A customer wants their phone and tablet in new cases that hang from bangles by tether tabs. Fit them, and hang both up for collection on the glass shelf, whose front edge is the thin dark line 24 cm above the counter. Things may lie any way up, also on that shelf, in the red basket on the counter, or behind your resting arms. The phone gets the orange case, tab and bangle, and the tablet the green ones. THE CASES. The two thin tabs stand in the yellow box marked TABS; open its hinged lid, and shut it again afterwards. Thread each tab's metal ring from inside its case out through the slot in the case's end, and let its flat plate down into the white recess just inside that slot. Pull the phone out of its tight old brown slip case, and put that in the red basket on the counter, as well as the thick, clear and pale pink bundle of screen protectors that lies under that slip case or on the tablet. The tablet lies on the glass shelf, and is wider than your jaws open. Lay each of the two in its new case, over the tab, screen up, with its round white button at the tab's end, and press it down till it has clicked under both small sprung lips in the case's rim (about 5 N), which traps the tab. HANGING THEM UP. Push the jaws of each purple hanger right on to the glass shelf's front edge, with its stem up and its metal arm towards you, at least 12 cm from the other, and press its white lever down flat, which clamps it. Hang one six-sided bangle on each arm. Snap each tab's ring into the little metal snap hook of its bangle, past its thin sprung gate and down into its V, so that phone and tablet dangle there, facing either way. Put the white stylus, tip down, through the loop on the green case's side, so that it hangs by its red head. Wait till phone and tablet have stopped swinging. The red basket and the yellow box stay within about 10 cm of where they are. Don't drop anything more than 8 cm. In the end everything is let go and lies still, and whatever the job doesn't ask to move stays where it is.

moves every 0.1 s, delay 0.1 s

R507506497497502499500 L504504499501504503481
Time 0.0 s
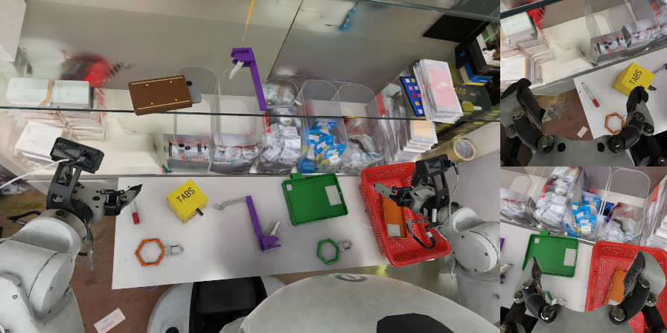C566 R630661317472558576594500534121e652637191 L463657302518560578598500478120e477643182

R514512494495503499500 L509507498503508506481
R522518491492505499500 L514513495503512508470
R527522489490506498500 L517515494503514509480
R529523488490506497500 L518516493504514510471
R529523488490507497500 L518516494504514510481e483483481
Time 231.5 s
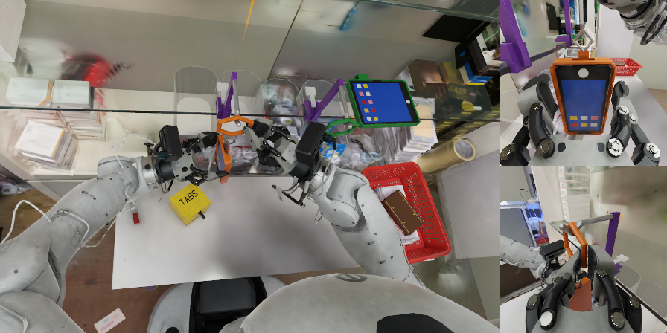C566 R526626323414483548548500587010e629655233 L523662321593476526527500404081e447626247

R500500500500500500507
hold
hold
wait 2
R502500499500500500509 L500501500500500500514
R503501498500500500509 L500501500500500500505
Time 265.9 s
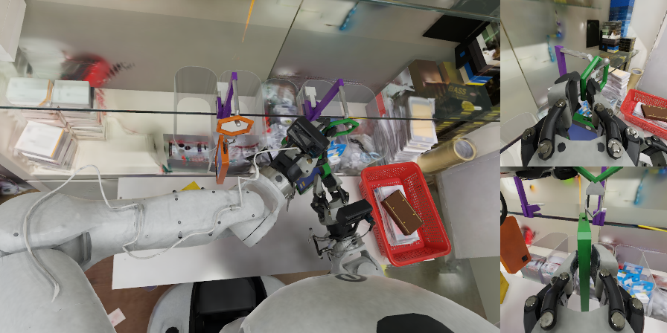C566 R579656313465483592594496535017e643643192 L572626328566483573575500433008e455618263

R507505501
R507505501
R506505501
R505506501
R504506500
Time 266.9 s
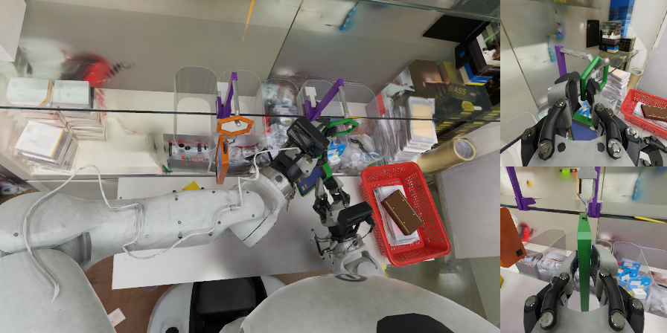C566 R582661314465483592594496535017e643643193 L572626328566483573575500433008e455618263

R499508500
R499508500
R499507499
R500500500500500500490
hold
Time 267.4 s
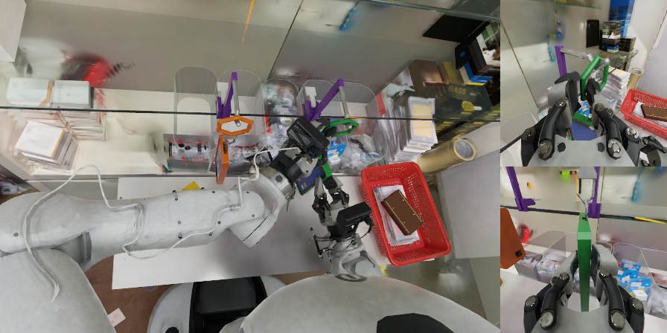C566 R582661314465481592594496535017e641644193 L572626328566483573574500433008e455618263

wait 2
R499501499500503500490
R497501499500505500490
R496501498499508500490
R496501498499509500490
R496501498499507501514
R497502499500504501507
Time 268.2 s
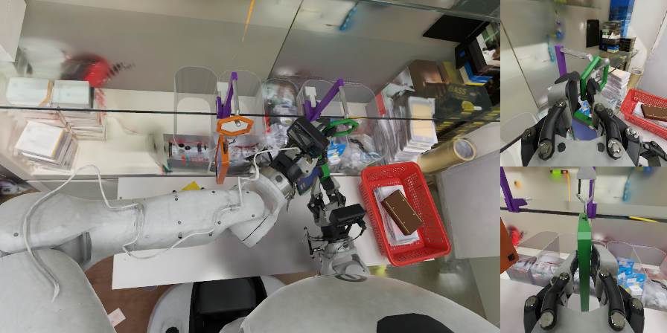C566 R581661314477481595597496523019e637645191 L572626328566483573574500433008e455618263

R498502499500502500522
R499503498499501499516
R501503494499500500512 L500500500500500500509
R502503489 L500500500500500500509
R506505482499498500500 L499500499500500500516
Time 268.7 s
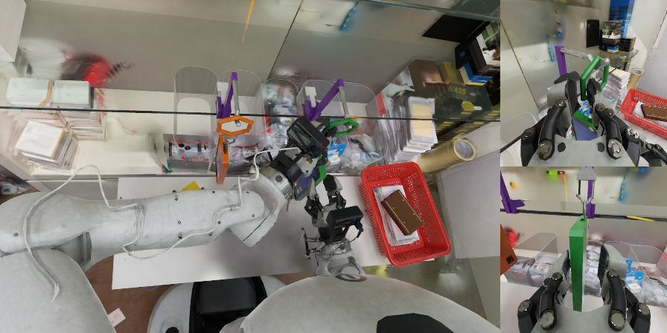C566 R581661312478481596598496521042e636644189 L572626328566483573574500433015e454619262

R509506477499497499500 L498501498500500500511
R514506477499494499500 L494502492500500500506e494505491
R517505479499490500500 L490503487e491505487
R513503488500494499500 L493503491
R509503492500496498500e510491496 L493502491
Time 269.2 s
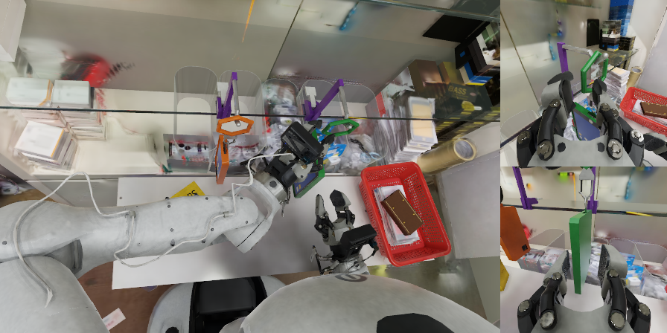C566 R586662302468481593595496532042e644637185 L568627325566483574575500433025e451619259

R507501493500495500500 L491502488
R508502494499496499500 L490504487
R506502495499497499500 L493504489
R504502496 L496502493
R503502498 L497502494
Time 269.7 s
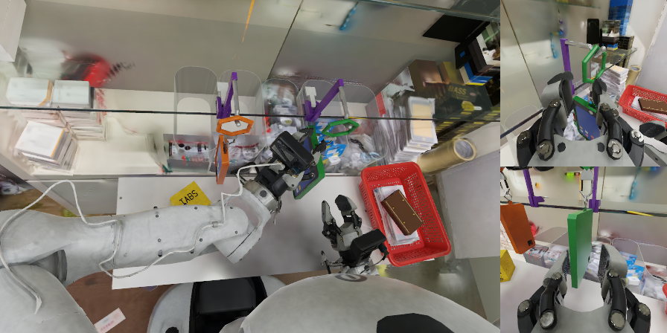C566 R588662300462481591593496538042e648634185 L564628320566483574575500433025e448619256

L497501494e497504492
L497502494e497505491
L496502495
L496501495
L496500495
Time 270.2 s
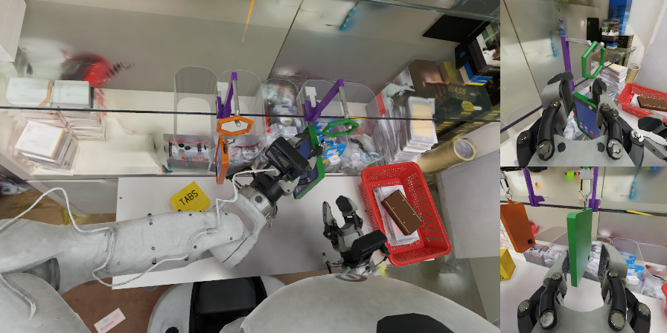C566 R589663300462481591593496538042e649634184 L562628318565483574575500434025e446620253

L498500495
L500501497
L501501498
hold
hold
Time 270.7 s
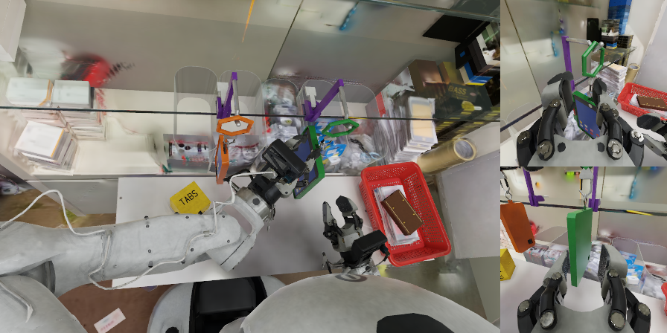C566 R589663300462482591593496538042e649634184 L562628317566483574575500433025e445619252

hold
hold
hold
hold
hold
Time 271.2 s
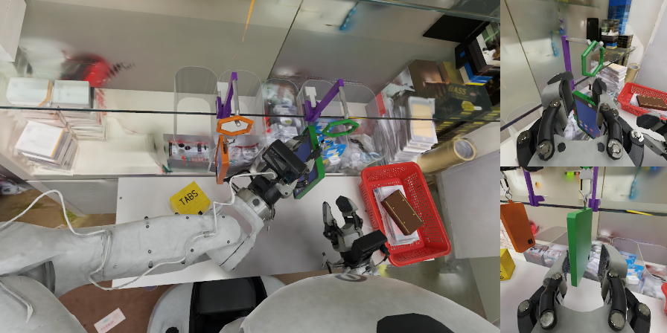C566 R589663300462482591593496538042e649634184 L562628317566483574575500433025e445619252

hold
hold
hold
hold
hold
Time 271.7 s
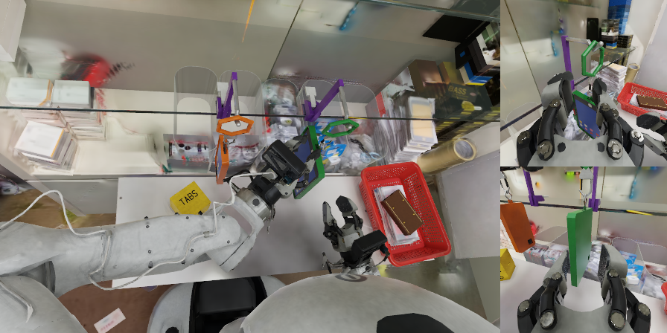C566 R589663300462482591593496538042e649634184 L562628317566483574575500433025e445620252

hold
hold
hold
hold
hold
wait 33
done
